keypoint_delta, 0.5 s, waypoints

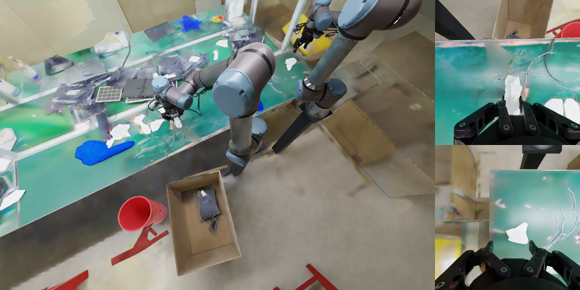R 595 834 1086, 0 100 0, -89 0 -47, 87. L -260 887 539, 0 100 -1, -90 0 -44, 32. Camera 1728, 0 93 38, 100 0 0

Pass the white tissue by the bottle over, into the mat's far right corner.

R500500500504500502496500498 L566450598527496571470492543
